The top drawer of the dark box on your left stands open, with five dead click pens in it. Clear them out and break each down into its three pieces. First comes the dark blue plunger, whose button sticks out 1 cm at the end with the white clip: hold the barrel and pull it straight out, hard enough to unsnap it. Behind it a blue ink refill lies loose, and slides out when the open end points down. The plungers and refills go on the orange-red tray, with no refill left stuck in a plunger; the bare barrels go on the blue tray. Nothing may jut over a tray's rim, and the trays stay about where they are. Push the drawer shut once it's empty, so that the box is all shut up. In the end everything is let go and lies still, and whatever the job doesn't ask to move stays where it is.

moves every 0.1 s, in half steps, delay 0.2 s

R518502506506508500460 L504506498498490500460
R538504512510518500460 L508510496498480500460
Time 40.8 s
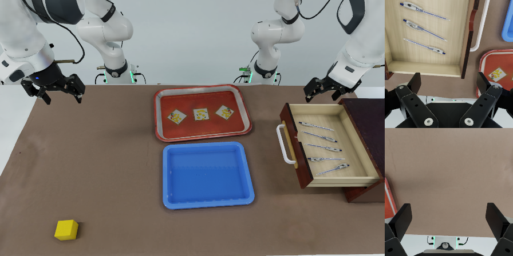C554 R405639372499600509400499494088e403581484 L608644381500599516400501493087e607583489

R566506522518530500460 L514518494496468500460
R588506527522538498460 L518526492494458500460
R578500516520530496466 L514524494494464500471
R580498515520532494473 L514524496494460502481
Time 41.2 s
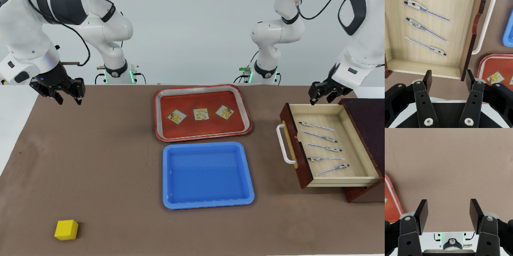C554 R409640375499599514400499503051e404582483 L609646380499599515401502484052e607583489

R584498515522536494488 L514522498492456502492
R570498512518532494500 L510516500494464502500
R578498514520532494500 L512518504492462500500
R588498519522536492500 L514518504492458500500
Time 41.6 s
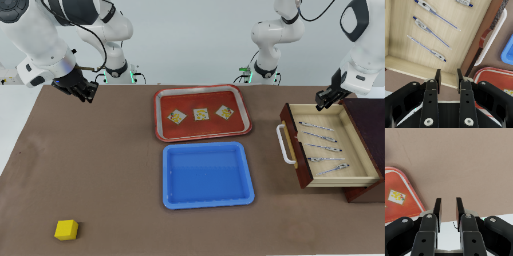C554 R420641378504597523402499519020e405583480 L612650378498599512406502465028e608583489

R574496514520530492500 L510512506492464500500
R578496514520532490500 L512514510492462500500
R586496519522536490500 L514514510492456500500
R572496514518530490500 L510510512494464500500
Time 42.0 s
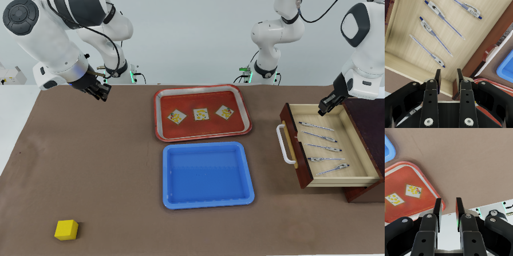C554 R431642382511594531406499535020e407584477 L614653376497600510414502449028e608583489

R578496518518532490500 L512512512494462500500
R586496521520536488500 L514516508492458498500
R572496520518530490500 L510512510492464500500
R578502526518532488500 L514520510492462498500
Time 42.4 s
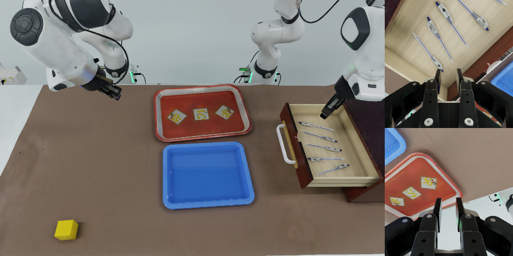C554 R440643384519591536412500548020e407585475 L616656375497600507423503436028e608582490

R586504531520536486500 L516524510492458498500
R572504526516530488500 L514518512494464498500
R576506528514534486500 L518532512494462496500
R586504531514538482500 L522544510494458494500
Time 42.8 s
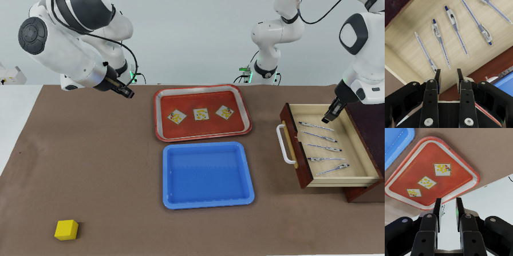C554 R451642386531586540421500562020e408585475 L618659374497600504437502423028e609582490

R572500530512534486500 L518540512494464494500
R574500536512536484500 L520556514496472494500
R582498539512538482500 L520568512498476494500
R570498534508534484500 L518558512498482494500
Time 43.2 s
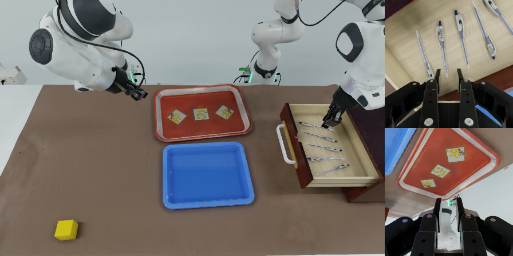C554 R463644389544580541433499575020e408584477 L620667373498600502453500411028e609582491

R574500538508536484500 L518564510498488494500
R578498540508538482500 L516566506498494494500
R568498536508534484500 L516558504498496494500
R562498536508532484500 L514540502500496494500
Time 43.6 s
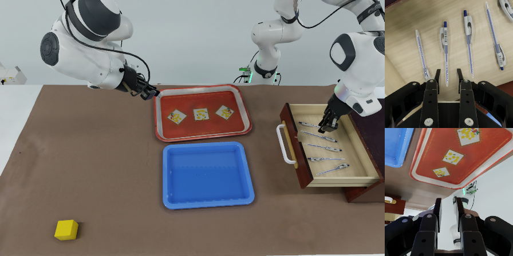C554 R472645391555575537444500583020e408582481 L621675374498600501460500408028e609582491

R554498532506528486500 L514520500500496494500
R550496528504526486500 L514506500
R542496526504524488500 L512500498
R536494522504520490500 L512500500
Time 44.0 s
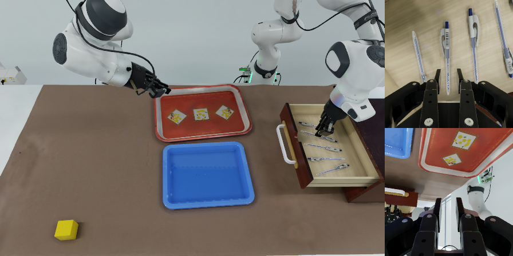C554 R482646395566568531458500591020e407580488 L622682375498600501461500408028e609583489

R532494520502518492500 L512500500
R528494518502516492500 L512500500
R528492516502516492500 L512500500
R528492516502516492500 L512500500
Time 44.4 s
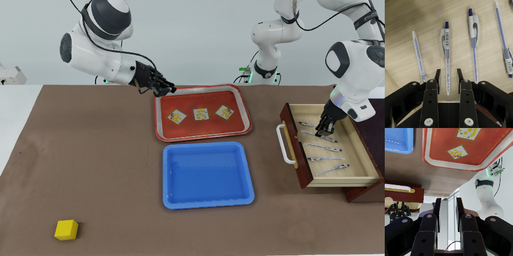C554 R487646397571565526465500594020e407580492 L622682375498600501461500408028e609583489

R526492516502514492500 L510500500
R522492516500512494500 L506502500
R516492514500510496500
R512490512500508496500
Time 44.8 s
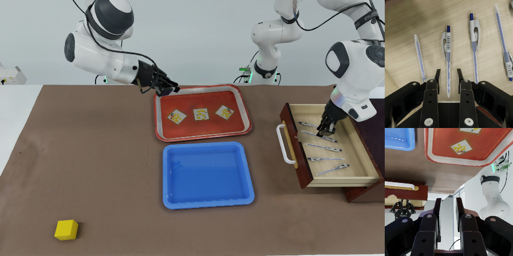C554 R490646398574563524470500595020e407579494 L623682374500600500462500408028e609583489

R510488510500506496500
R508488508500506496500
R508490508500506496500
R508490508500506496500
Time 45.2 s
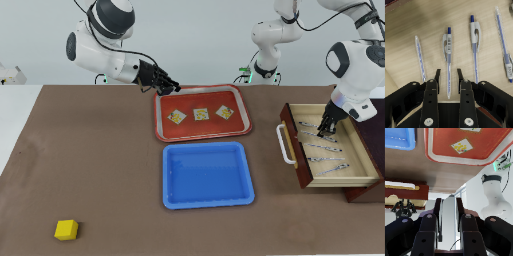C554 R490647398574563523471500596020e407579495 L624682374501600500462501407028e609583489

R508490508500506496500
R508490508500506496500
R508490506500506496500
R508490508
R506494508
R504494504
R504496502
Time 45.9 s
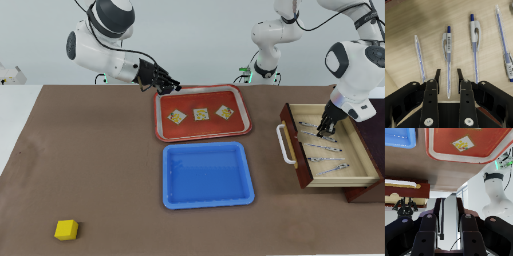C554 R491646399576562521473500596020e407579496 L623682374501600500462501408028e609583489

R504498502
R504498502
R504498502
R504496502
R504496502
R502496502
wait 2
L496500502
L492500502
L486504504
L480506506
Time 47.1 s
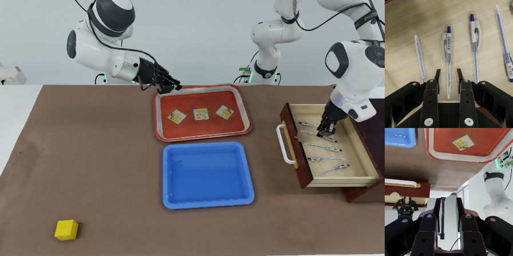C554 R491645399576562521473500596020e407579497 L623682374501600500462501408028e609583489

L484514506
L488518506
L494522504
L496522504
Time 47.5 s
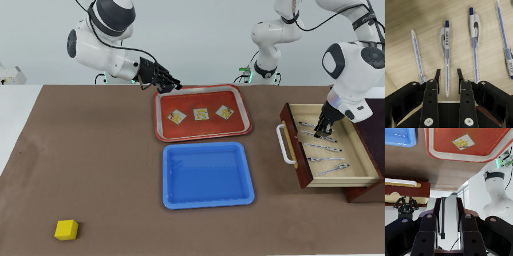C554 R492645399576562521474500596020e407579498 L621683375501600500462501408028e609583489

L498518502
L498518500
L498520498
L498520498
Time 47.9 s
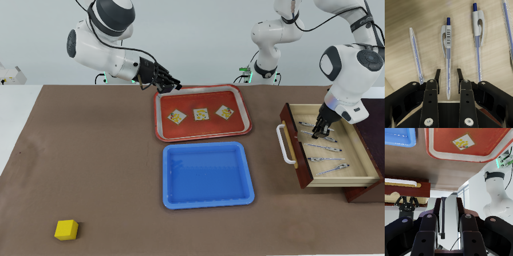C554 R491645399576562521474500596020e407579498 L621686376501600500462500408028e609583489

L498518496
L498514496
L498514496
L498514496
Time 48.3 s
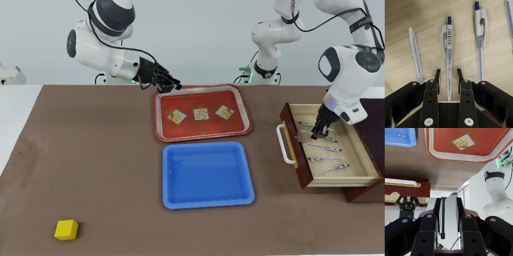C554 R491645399576562521474500596020e407579498 L621687376501600500462500408028e609583489

L498514496
L498514496
L498514496
L498514496
L498514496
L498514496
L498514496
L498514496
L498514496
L498514496502500500472
L498514496502500500472
L498514496502500500472
L498514496502500502487
L498514496502500502491
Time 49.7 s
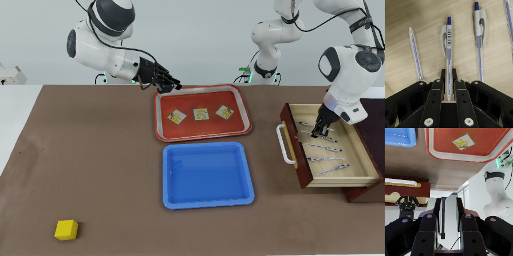C554 R491645399576562521474500596020e407579498 L621687376501600500462500408011e609583489

L498514496502500502491
L498514496502500502491
L498514496
L498514496
L498514496
L498514496
R514500500 L498492496
R528498502 L498468496
R544496502 L498438496
R554496500 L498410496
R552498496 L498400498
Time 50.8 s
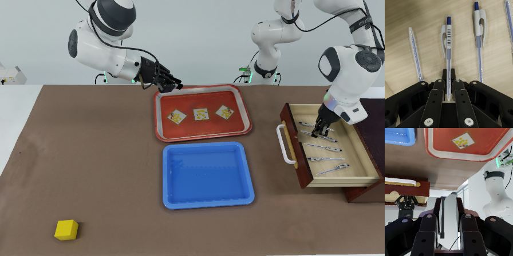C554 R492645400576561521473500596020e407579498 L621687376501600500462500408009e609583489

R556496494 L498388502500510502491
R560494490 L498380508500518502491
R554494488 L498390512500522502491
R562494486 L498390516500534502491
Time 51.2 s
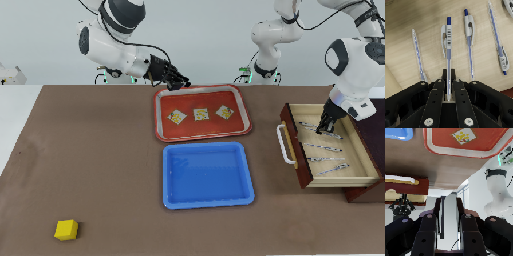C554 R500644402576561521473501596020e408579498 L621677373501600501461501408009e609582490

R570494486 L498392518500544502491
R578494486 L498392518500552502491
R584494487 L498388518500554502491
R584492487 L498412518500580502491
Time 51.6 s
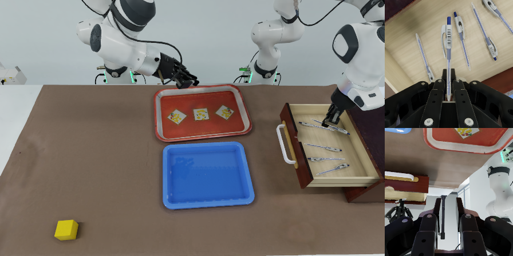C554 R506644403576562520474501596020e409579497 L621667373501600501450501414009e609582491

R584492485 L496436518500606502491
R584492485 L496456518500624502491
R584492485 L496466520500632502491
R586492487 L496468520500634502491
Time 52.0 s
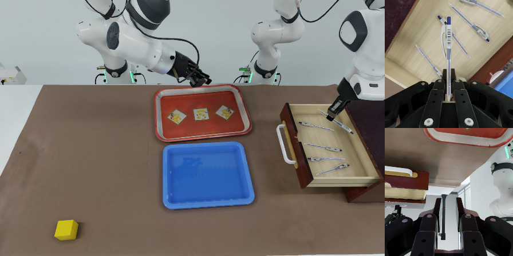C554 R518643404576562520474501596020e412580494 L621657373501600500417501444009e608582492

R586492487 L496468520500634502491
R584492487 L496468520500636502491
R584492485 L494468520500636502491
R582492485 L484470532494602506491
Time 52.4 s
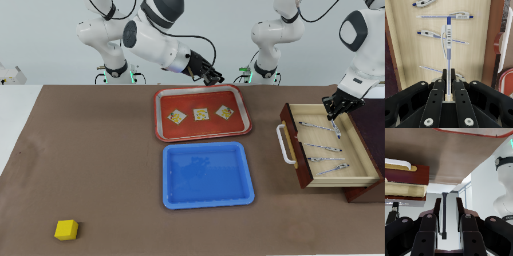C554 R530642405576561521474500597020e415581490 L621657373502600500401501510009e608582492

R582494485 L474470544488568510491
R582496485 L456474566480548518491
R580498483 L441476584474544524491
R580498483 L435478600470544528491
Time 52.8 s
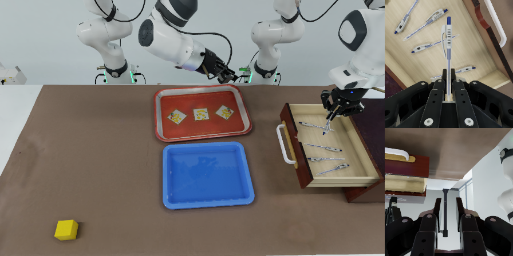C554 R541640406577560521474500597020e418583486 L620657374500600499418501557009e608581495

R580498483498498506500 L433478608468542530491
R580498483 L433480608468542532491
R580500483 L431484606468542534491
R578502480 L431484602470542536491
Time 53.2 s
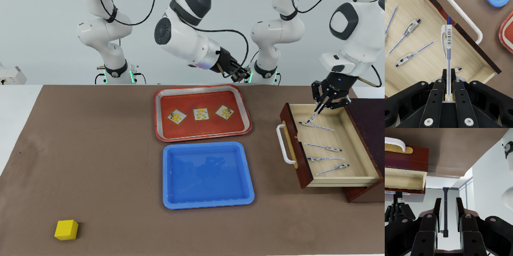C554 R551639407577560522474499597020e423585482 L612658383487599489431499572009e608580509

R574504482 L429486598472542536491
R566506482 L429484594472542538491
R558508482 L433480584474538536491
R544506480 L446478568478530530491
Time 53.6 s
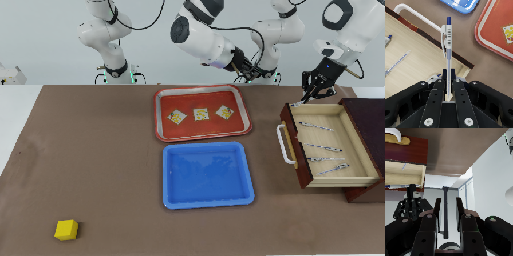C554 R561639408577560522473498596020e427588478 L604659395470594483447498585009e610581524

R536506480 L452474558480526526491
R530506480 L454472552482524524491
R526506482 L456470548484522524491
R524506482 L460470544484520522491
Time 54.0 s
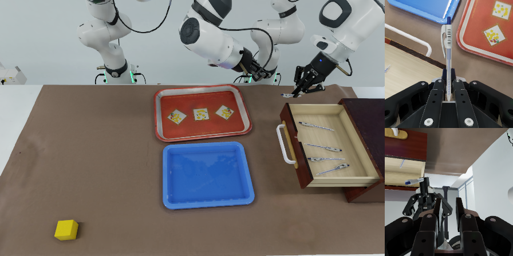C554 R567640409576560522473498596020e430590476 L598661402457589483458497591009e613583532

R520504482 L464468542486518522491
R514504480 L466466540488516520491
R512502478 L466464538488516520491
R510502478 L466464538488516520491
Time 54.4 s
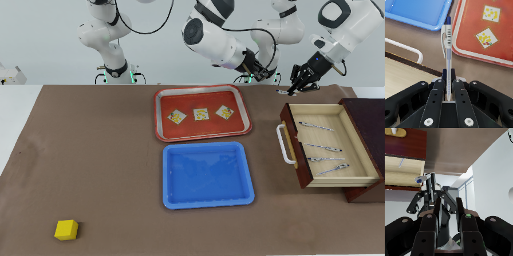C554 R569641409576560523473498596020e432591475 L595662406450585484465498594009e615584535

R510502478 L468464536488516520491
R510502480 L472464532488512516491
R510502480 L476462528488510514491
R510502480 L478460524488508514491
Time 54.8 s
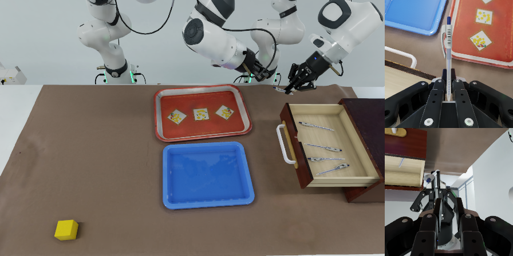C554 R569641409577560522473498596020e432591475 L593662409446583485469497595009e616584536

R510502480 L478460522488506512491
R510502480 L480462520490506512491
R508502482 L480462520490506512491
R506502486 L480462520490506512491
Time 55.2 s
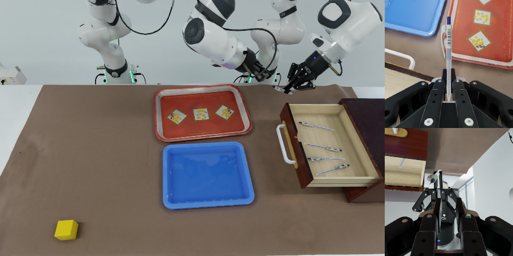C554 R570641408576561522473499596020e432591474 L592662410445582485471497596009e617585537

R502502490 L480462520490506512491
R498500494 L480462520490506512491
R496498496 L480462520490506512491
R496498498 L480462520490506512491
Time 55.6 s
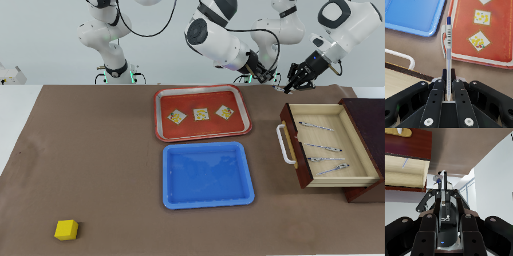C554 R571641407576562521473499596020e433593473 L592662410445582485471497596009e617585537

R496498498 L484466518490506510491
R496500500 L490474514492504508491
R496500500 L496482508494502504491
R494500498 L498490504
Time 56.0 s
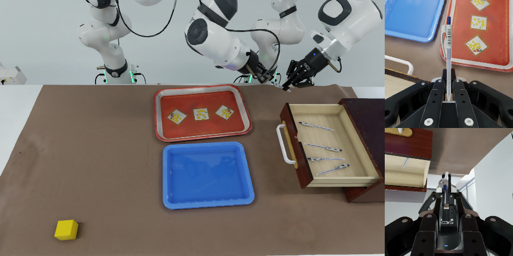C554 R571641407576562521473500596020e433593473 L590659411442580484473499596009e618586539

R494500498 L498494500
R494500498 L498496498
R494500498 L498494498
R494500498 L498494498
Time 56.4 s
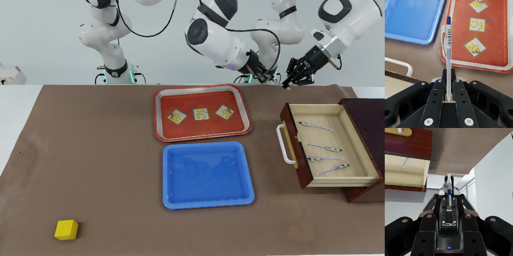C554 R571641407576562521473500596020e433593473 L590658412441579484473500596009e618587541

R494500498 L500494498
R496500500 L500494498
L500494498
L500494496
L500494496
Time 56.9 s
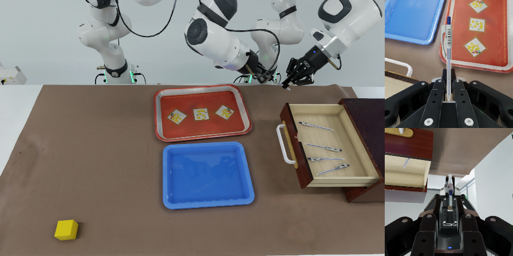C554 R571641406576562521474500596020e433593472 L590658412441579484473500596009e618587541

L500494498
L500494498
L500496498
L500496498
L500496498
L500496498
R502508502500500498500 L500496498
R506514504 L500496498
R512520506 L500496498
R514522506
R516522504500500496500
R514520504
R516516504
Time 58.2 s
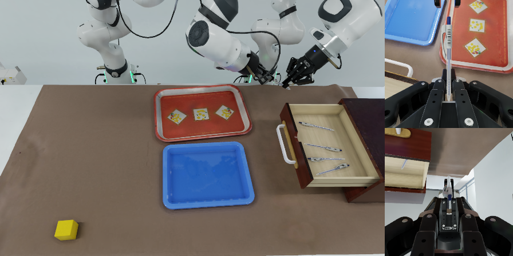C554 R572642407576562522473499596020e433593472 L590658412440579483473500596009e618587542

R516514504
R516512504
R514508502
R510506502
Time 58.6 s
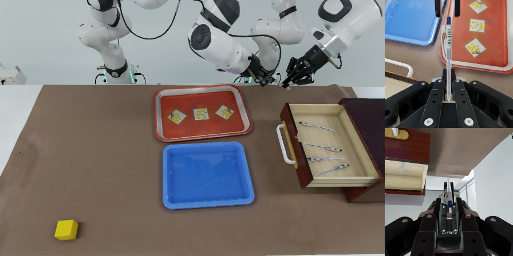C554 R573645407576561522473498596020e434594471 L590658412440579483473500596009e618587542

R510502502
R508502502496500496500
R508502502496500496500
R508502502
R508502502
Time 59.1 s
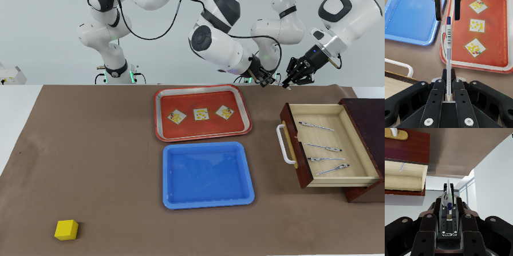C554 R574646408576561522474498596020e435594471 L590657412440579483473501596009e618587542

R508502502
R508502502
R508502502
R508502502
R506504502
R504504502
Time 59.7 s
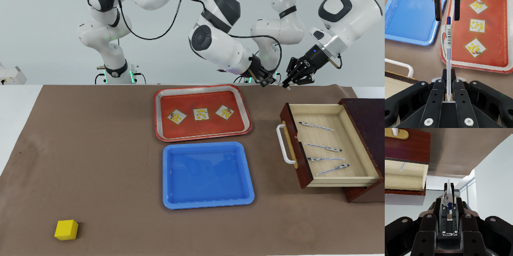C554 R574645408576561521474499597020e435595471 L590657412440579483473501596009e618587542

hold
hold
hold
hold
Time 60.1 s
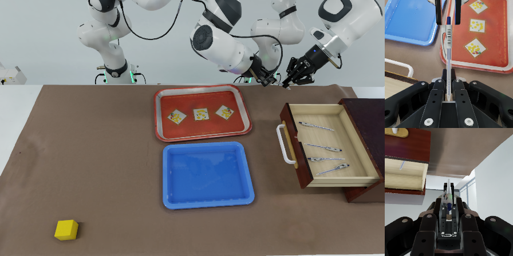C554 R575646408576561521473500596020e435595471 L590657412440579483473501596009e618587542

hold
hold
hold
hold
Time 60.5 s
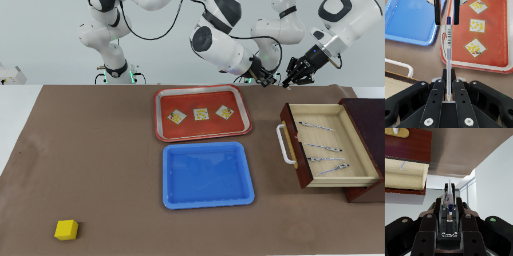C554 R575646408577561521473500596020e435595471 L590657412440579483473501596009e618587542

hold
R496496502
R496492504
R496492504
R496494504
R496494504500500500480
R496494502500500500480
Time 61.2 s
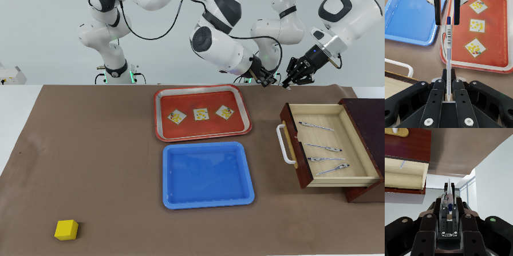C554 R575646408577560521473500596020e435595471 L590657412440579483473501596009e618587542

R496494502500500500480
R496496504
R496498504
R496496504
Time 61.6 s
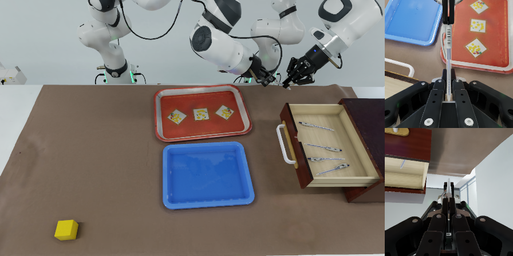C554 R575646408577560521474500596004e435595471 L590657412441579483473501596009e618587542

R496496504
R496496504
R496496504
R496496504
R490492502
R486488500
R478482496
R470476494
R464470492 L504504500
R458466490 L508506500
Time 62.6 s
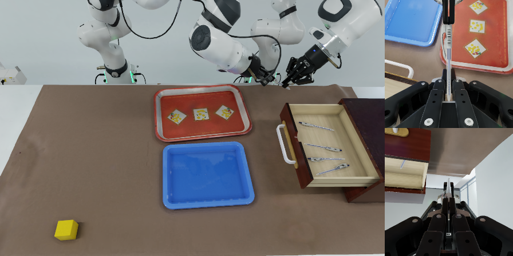C554 R575645408577560521474500597004e435594472 L589657412440578483474501596009e618587542

R452462488 L510508500
R448458486 L514510500
R444454482 L518512500
R440452482 L524516502
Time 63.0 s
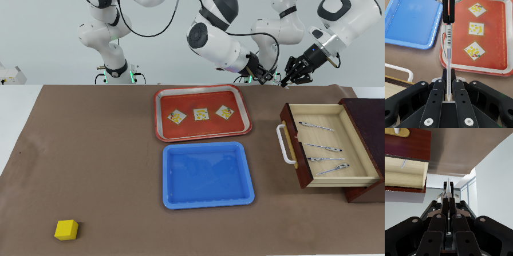C554 R573644408577560520474500597004e434593473 L587656412439578483474501597009e618587542

R438450480 L528520502502496496491
R436448478 L532522502502496494491
R436448478 L534524502502496494491
R436448478 L534524502502496494491
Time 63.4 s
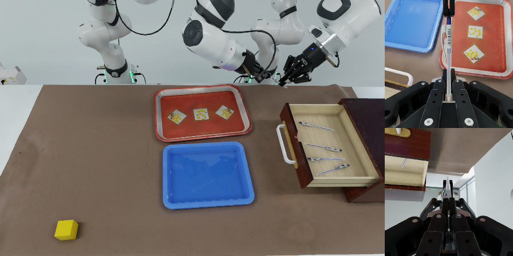C554 R569641407577560521473500596004e431591474 L586655412438577483475501597009e619587541

R446456480 L534524502502496494491
R456464482 L534524502502496494491
R466472486 L534524502502496494491
R472480488 L534524502502498494491
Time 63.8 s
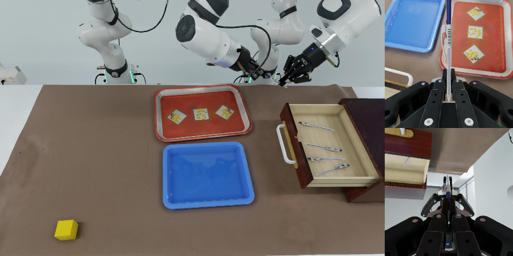C554 R564637406577560521473500596004e429590476 L585654412438577483475501597009e619587541

R478486492 L530524504502498494491
R486494500 L520516502
R496504508 L508504502
R502512512 L504498500
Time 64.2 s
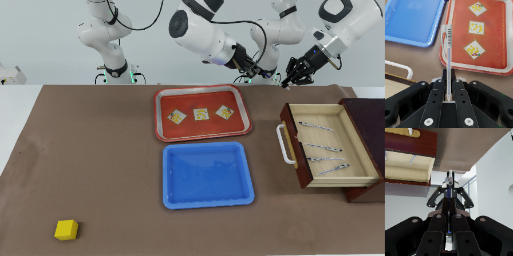C554 R560633403578560519475501597004e427588477 L589657412440578484473499596009e618587541

R504512508 L504496500
R504508508 L504496500
R504506506 L504496500
R504506506 L504496500
